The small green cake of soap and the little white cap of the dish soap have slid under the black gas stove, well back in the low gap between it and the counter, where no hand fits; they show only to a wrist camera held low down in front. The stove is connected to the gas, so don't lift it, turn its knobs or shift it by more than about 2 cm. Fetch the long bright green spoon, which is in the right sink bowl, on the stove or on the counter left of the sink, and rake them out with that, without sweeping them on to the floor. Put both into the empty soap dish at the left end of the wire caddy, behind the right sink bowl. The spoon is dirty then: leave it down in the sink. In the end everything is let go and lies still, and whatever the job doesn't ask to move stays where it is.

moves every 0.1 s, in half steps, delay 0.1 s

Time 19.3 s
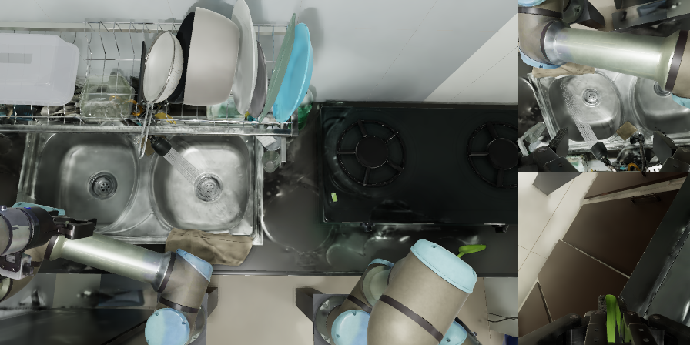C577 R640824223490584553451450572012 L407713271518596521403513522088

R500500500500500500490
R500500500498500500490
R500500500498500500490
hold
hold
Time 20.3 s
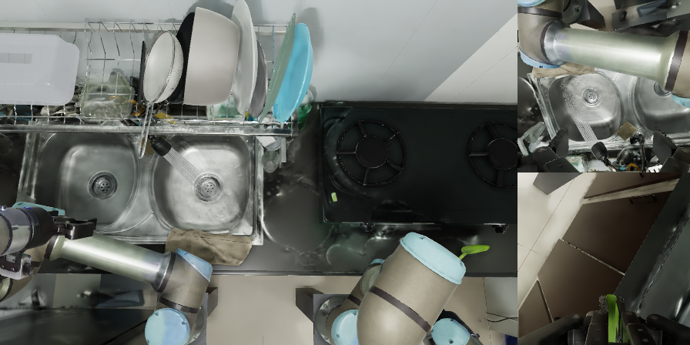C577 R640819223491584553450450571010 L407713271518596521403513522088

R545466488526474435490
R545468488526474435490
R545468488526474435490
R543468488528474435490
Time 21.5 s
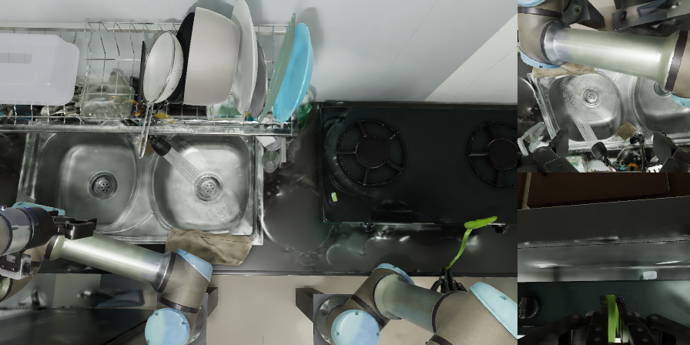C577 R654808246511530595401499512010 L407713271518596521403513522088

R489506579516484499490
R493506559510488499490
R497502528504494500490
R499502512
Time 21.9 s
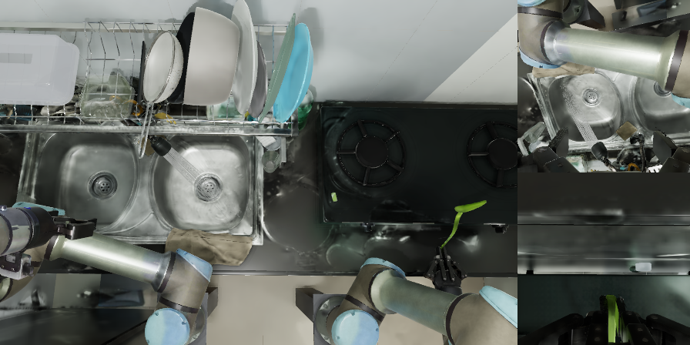C577 R652809260501521598400500501010 L407713271518596521403513522088

hold
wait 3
R490498477496500500490
R480498454490500501490
R462496411480500500490
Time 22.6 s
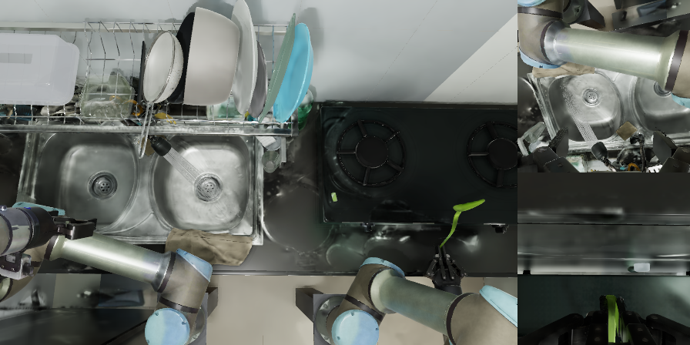C577 R651809259500522597400500500010 L407713271518596521403513522088

R451494384474500500490
R441492361470500501490
R439494359468500501490
R437496357464500501490
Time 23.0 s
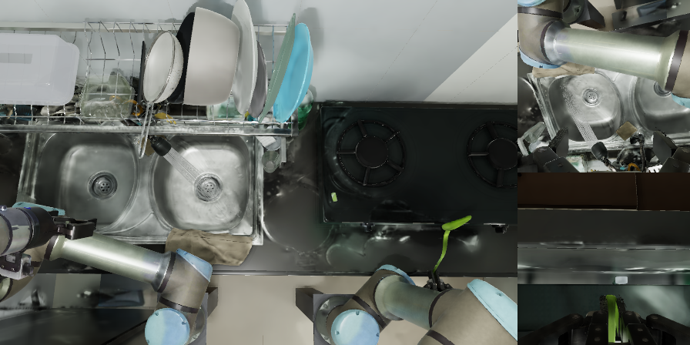C577 R642808238500538593400500500010 L407713271518596521403513522088

R437498357458498504490
R436506371447496513490
R435516385436492522490
R444526417431490531490
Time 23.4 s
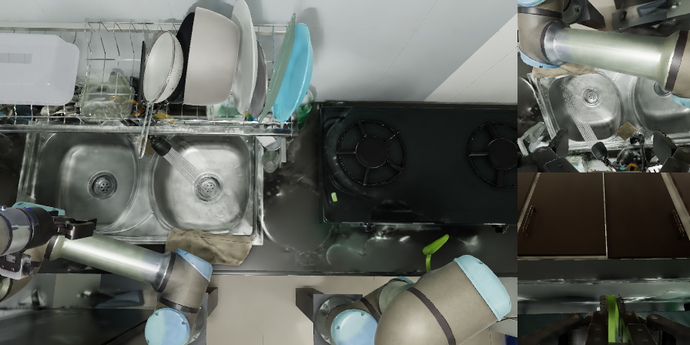C577 R631808213496563578400495499010 L407713271518596521403513522088

R450528440431490533490
R458530460433490534490
R458528462433490534490
R466528475444490529490
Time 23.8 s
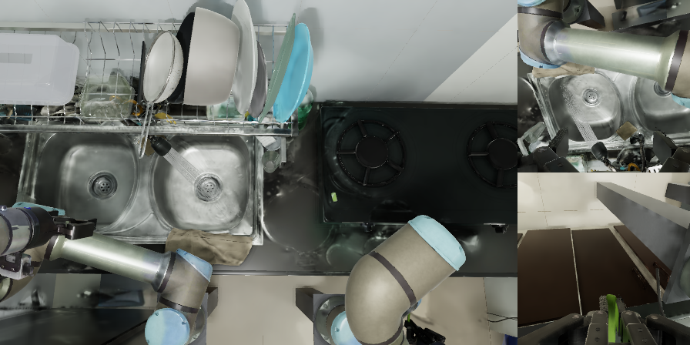C577 R622813202476587544403474499010 L407713271518596521403513522088

R471528487452492525490
R485530509473496513490
R494530523489498507490
R501522550
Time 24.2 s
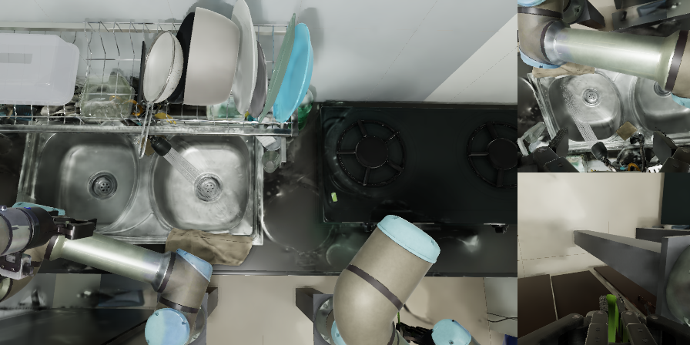C577 R617818200463591519408462504010 L407713271518596521403513522088

R502516566
R504508582
R504504588
R505500592
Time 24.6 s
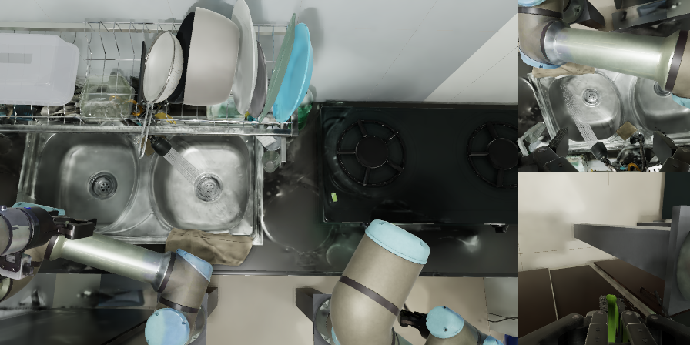C577 R618821212462591519408461503010 L407713271518596521403513522088

R503500594
R505500592
R505500592
R506500592
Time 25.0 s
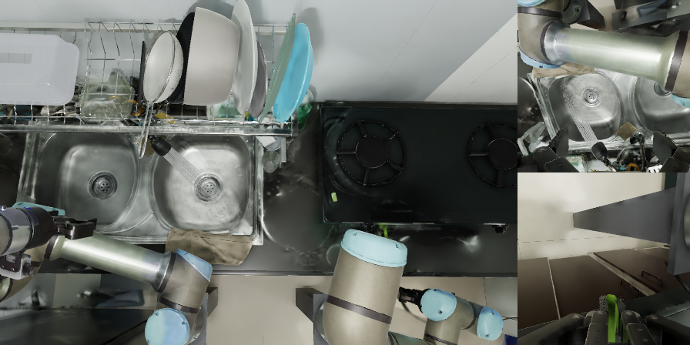C577 R618821229462591519408461503010 L407713271518596521403513522088

R505500592
R505500592
R505500592
R505500592
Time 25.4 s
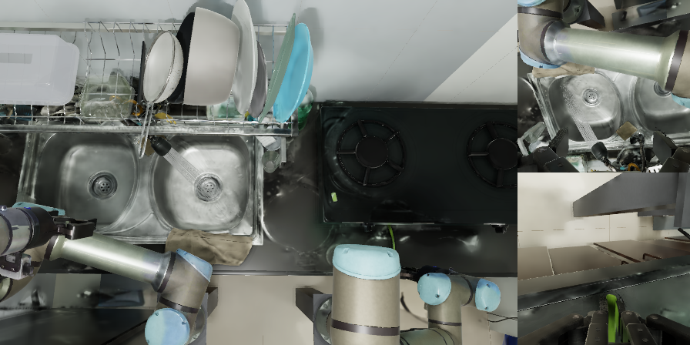C577 R619821245462591519408461503010 L407713271518596521403513522088

R505500592
R503500578500508500490
R502500564500514500490
R499500534500522500490
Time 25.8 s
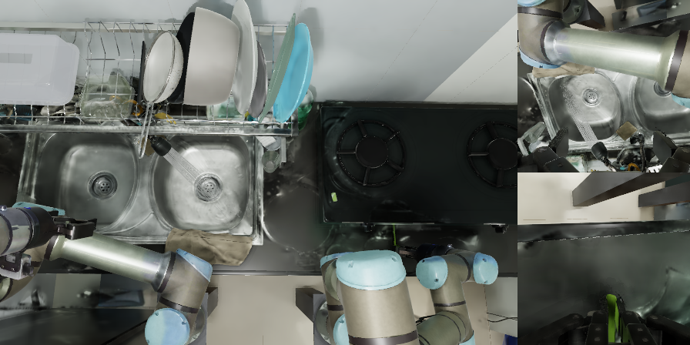C577 R620821260463591520408461506010 L407713271518596521403513522088

R499500516500526500490
R498500500500530500490
R498500500500530500490
R498500496500530500490
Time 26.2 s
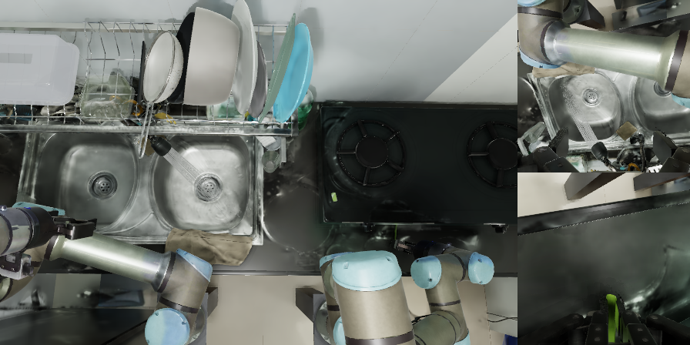C577 R620821263467591525410461520010 L407713271518596521403513522088

R499500494500530500490
R506500481500530500490
R511500471500530500490
R516500456500528500490
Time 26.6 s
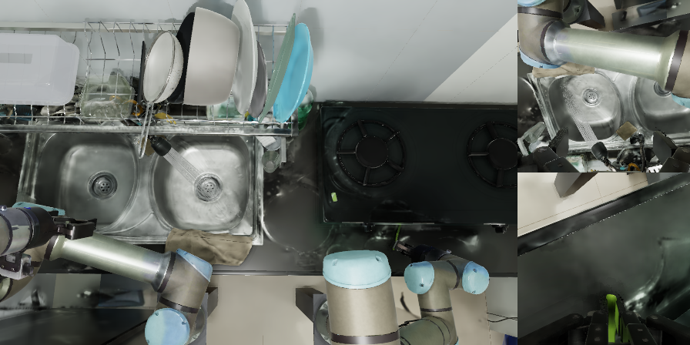C577 R620821261472591531416461537010 L407713271518596521403513522088

R517500450500528500490
R519500446500524500490
R519500446500524500490
R517500444500520500490
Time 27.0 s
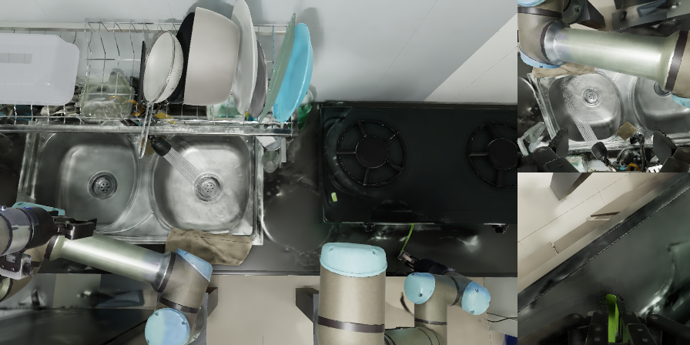C577 R624821252478591535423461550010 L407713271518596521403513522088

R517500444500520500490
R517500442500518500490
R517500444500518500490
R515502444500518500490
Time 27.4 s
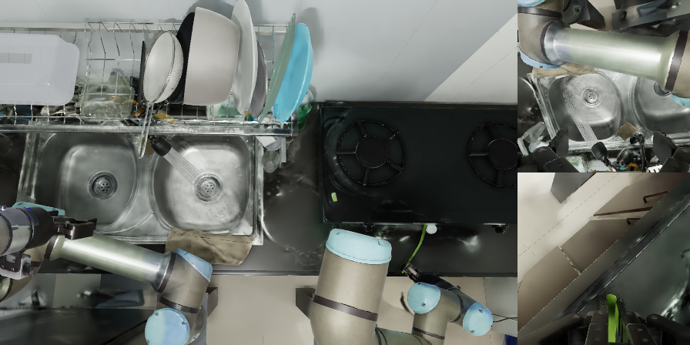C577 R627821242482591538430461560010 L407713271518596521403513522088

R515502444500518500490
R515502442500518500490
R515500442500518500490
R512500451500516500490
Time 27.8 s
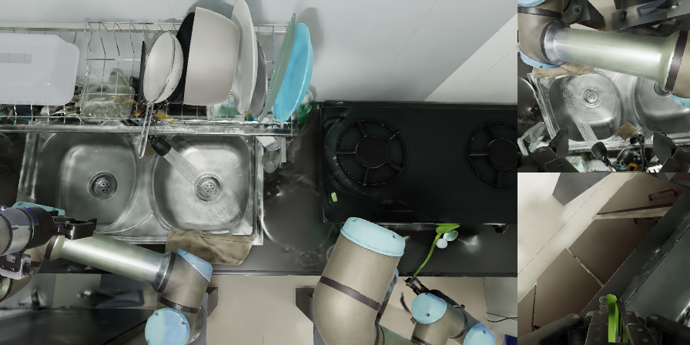C577 R630821232487591539437462567010 L407713271518596521403513522088

R510500457500514500490
R506500475500508500490
R503500488
hold
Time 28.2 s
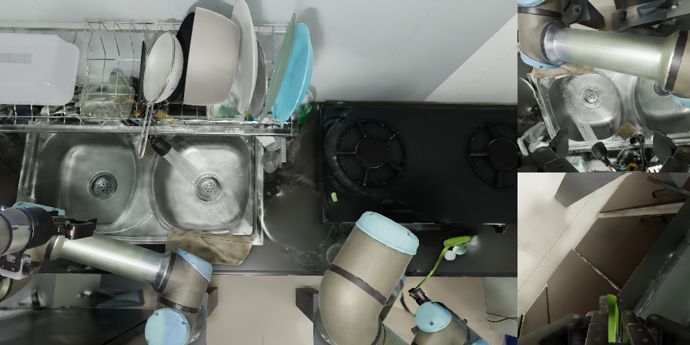C577 R632821225490591540442462572010 L407713271518596521403513522088

hold
hold
hold
R500476502
R502452502500498500490
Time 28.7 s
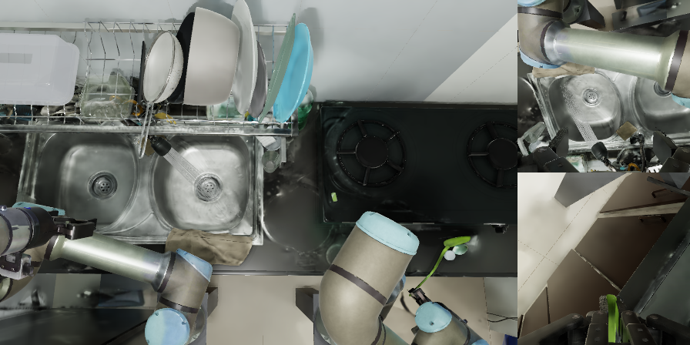C577 R632821225490591540442461572010 L407713271518596521403513522088

R511404505497504492490
R519378508497510486490
R522352522494518482490
R519352534495520484490
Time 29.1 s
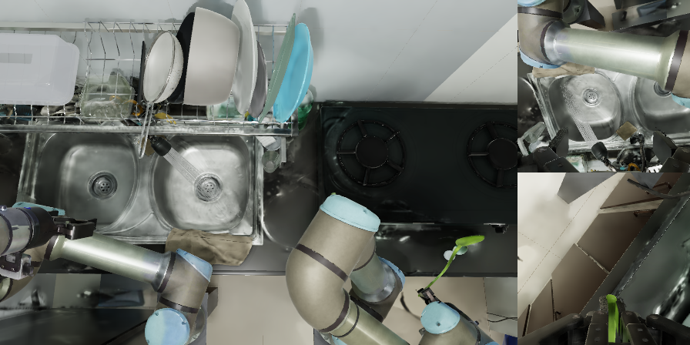C577 R634804226496592539443465574010 L407713271518596521403513522088

R503372574495520488490
R490394605497518492490
R470424635498516498490
R465436642498516502490
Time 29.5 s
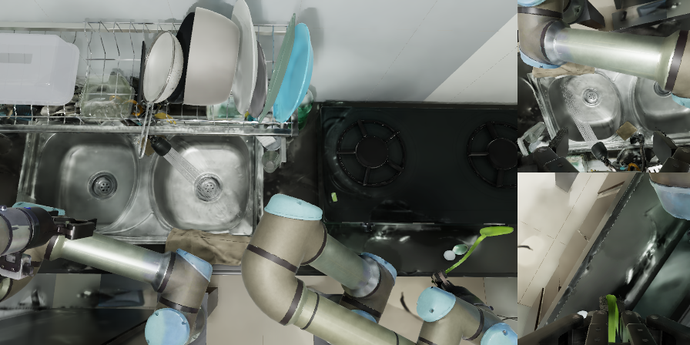C577 R634781240506593537450471582010 L407713271518596521403513522088

R443450640498514502490
R430452633498514502490
R402460614498512500490
R385466603496510502490
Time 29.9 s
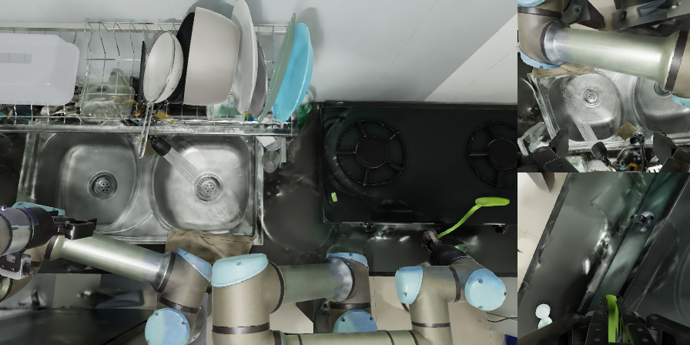C577 R623772264508593535458472586010 L407713271518596521403513522088

R367476579496508500490
R358480569496506500490
R350486554
R348488548496502498490
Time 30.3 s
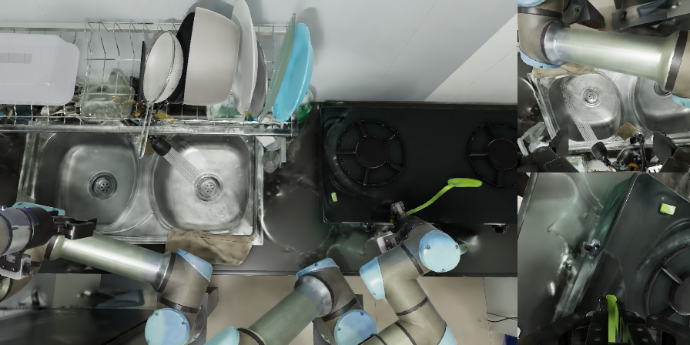C577 R599767279510594532463474589010 L407713271518596521403513522088

R347492536496498496490
R344494531494496497490
R341498519496490496490
R340500513494488497490
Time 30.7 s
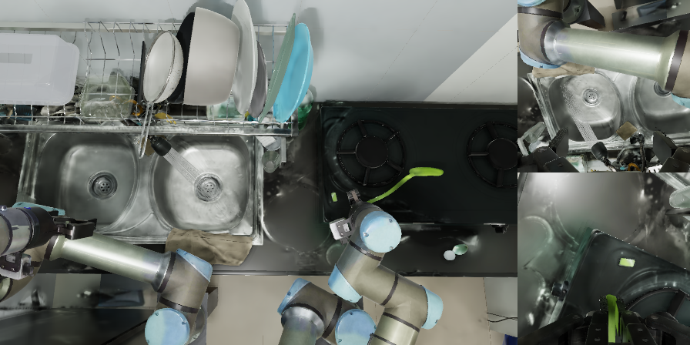C577 R571766286511595529461477589010 L407713271518596521403513522088

R340504505493486495490
R339504501493486495490
R339504499493484493490
R341504499493484495490
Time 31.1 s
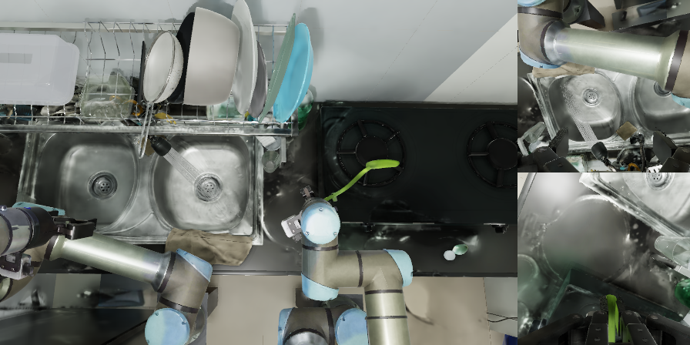C577 R542767287512596526453482586010 L407713271518596521403513522088

R341506499493484495490
R339506497493484495490
R339506497493484493490
R339506497493484493490
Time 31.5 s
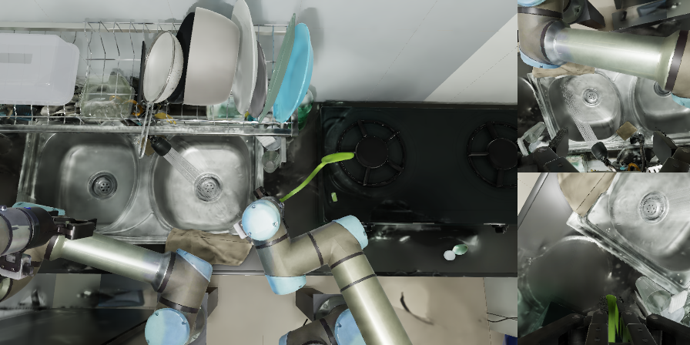C577 R514767286513596523444488582010 L407713271518596521403513522088

R341506497493484495490
R341506497491484495490
R339506497491484495490
R341508495493484493490
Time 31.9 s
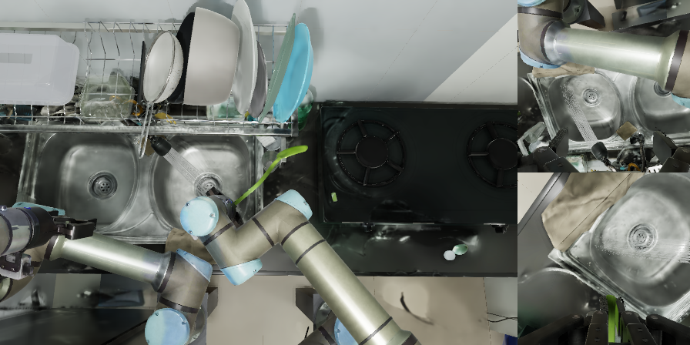C577 R485768286514597520435494576010 L407713271518596521403513522088

R345524498493484495490
R350538502492486497490
R372574510490490501490
R391596512488494503490
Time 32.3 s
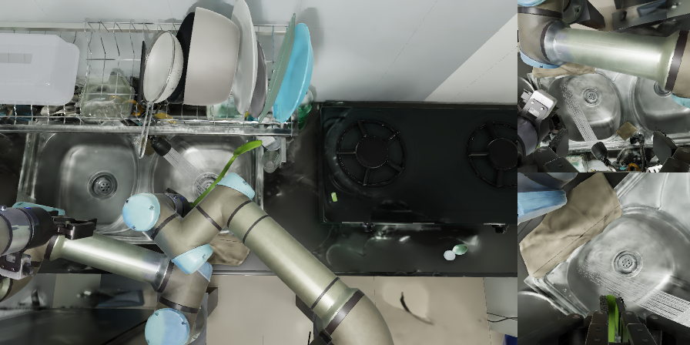C577 R457773287515597517428499570010 L407713271518596521403513522088

R429624519489500507490
R450632523489502509490
R476640524491504509490
R480642526491504509490
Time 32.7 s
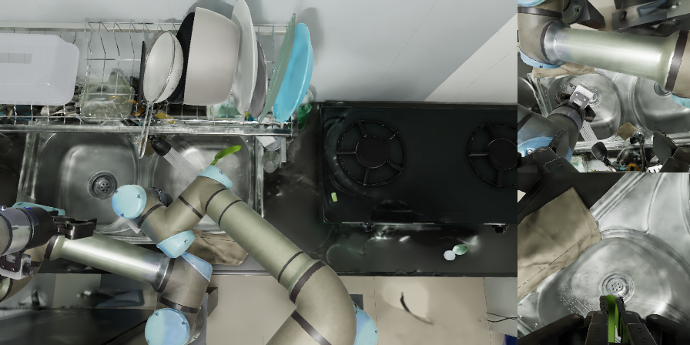C577 R444795290511599510428501569010 L407713271518596521403513522088

R484642524491506509490
R486642525489506511490
R486642523489506511490
R486642525489506511490
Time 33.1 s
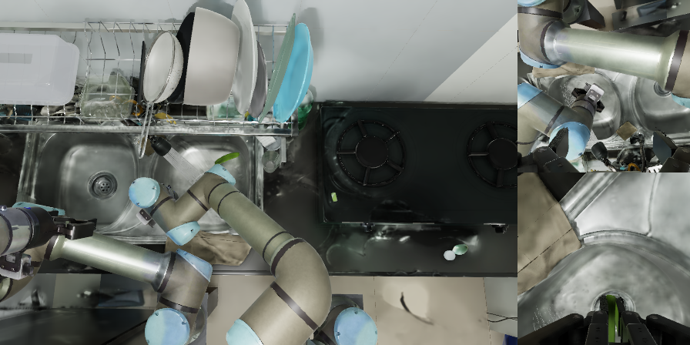C577 R441820295505600504430501571010 L407713271518596521403513522088

R486638521491506509490
R488632521493504507490
R491606515494502505490
R495586509
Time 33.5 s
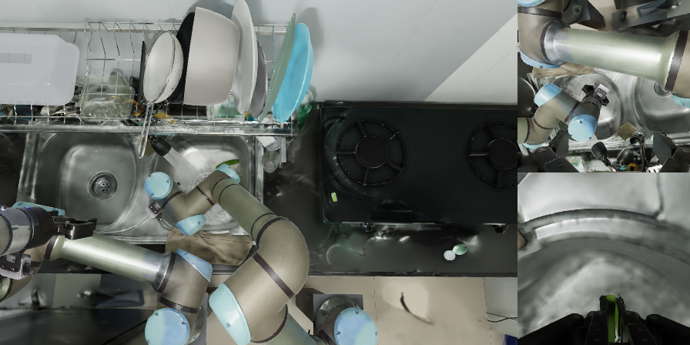C577 R439844299500600498432501574010 L407713271518596521403513522088

R498560502
R498552500
R500528500
R500514500
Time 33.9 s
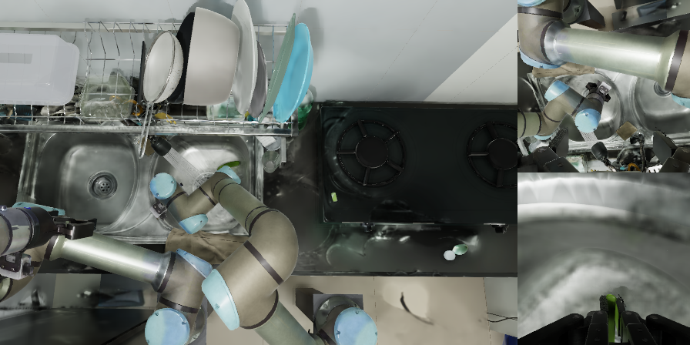C577 R438855300499600498432501574010 L407713271518596521403513522088

hold
hold
hold
R500500498500500502537
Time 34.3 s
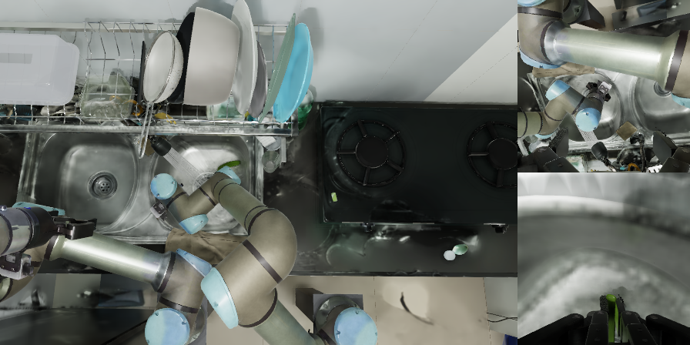C577 R438856300499600498432501574010 L407713271518596521403513522088

R500500498500500502537
R500498498500500500536
R498494502500500500524
R500470500500500500511
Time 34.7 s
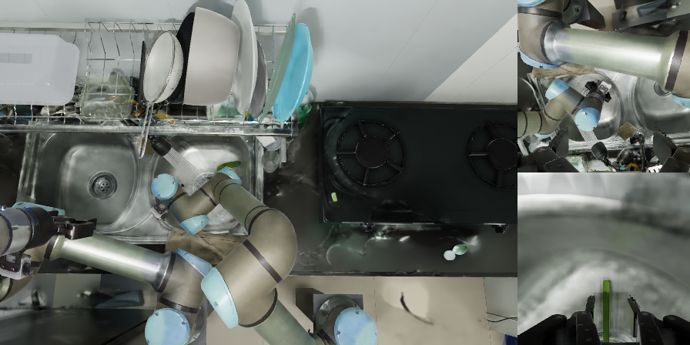C577 R438857299499600497432501574041 L407713271518596521403513522088

R502448498
R506398497
R510370497
R518342496
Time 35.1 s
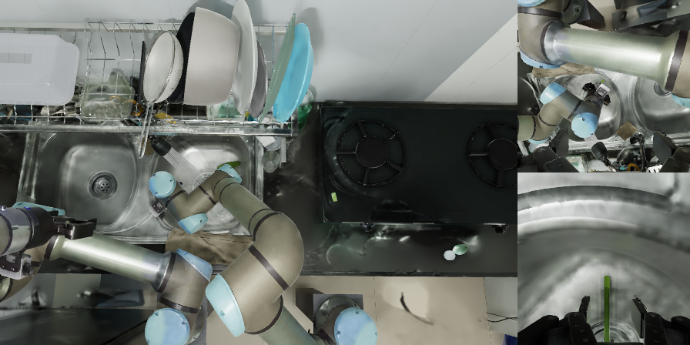C577 R439845299499600497432501574046 L407713271518596521403513522088

R524342494502500500500
R549350491506496497500
R573362487507494493500
R607384482509490491500
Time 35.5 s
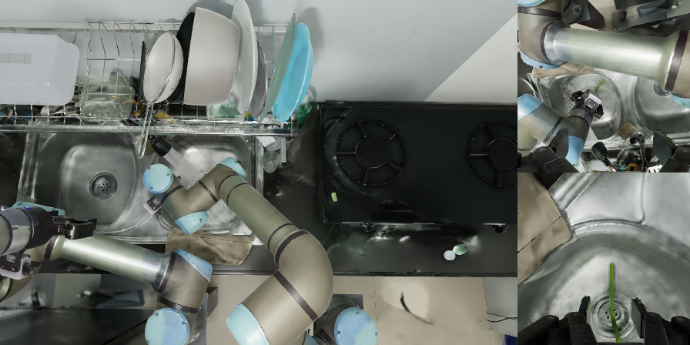C577 R445818298500600499432501573046 L407713271518596521403513522088

R621398481511488491500
R634414478513486491500
R637418479515486489500
R640424477513488489500
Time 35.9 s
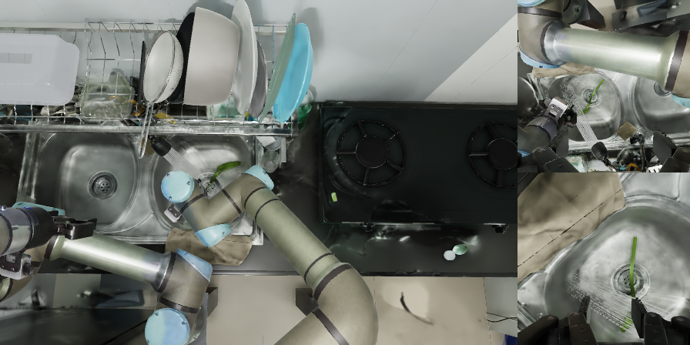C577 R467799295506600506426500567046 L407713271518596521403513522088

R640426477513488489500
R644434477511492491500
R647440478511492491500
R653450480509498491500
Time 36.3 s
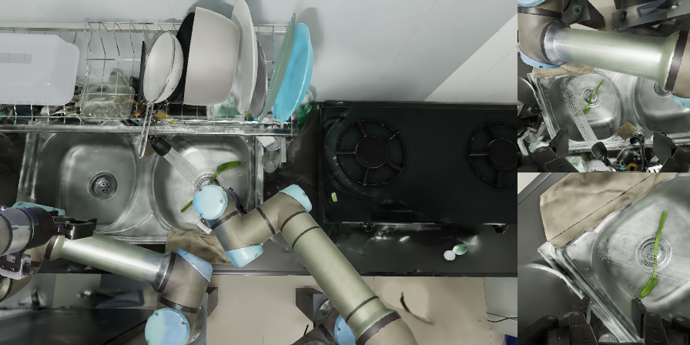C577 R493787291512598515422500562046 L407713271518596521403513522088

R653456480509500491500
R657468479509504493500
R657476479507506493500
R659486481505510493500
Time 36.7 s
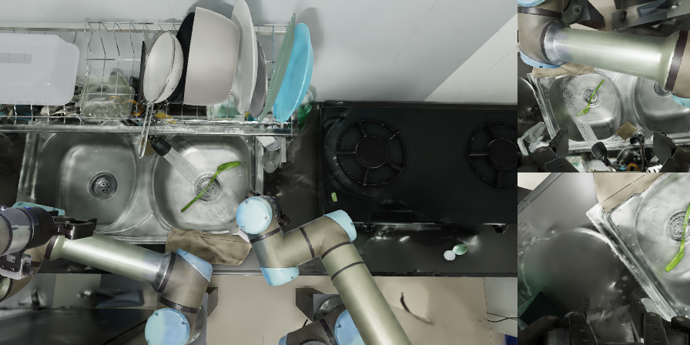C577 R521779287517596520422500563046 L407713271518596521403513522088

R659490481505512493500
R661494481506514495500
R659494481506514495500
R657494483506514495500
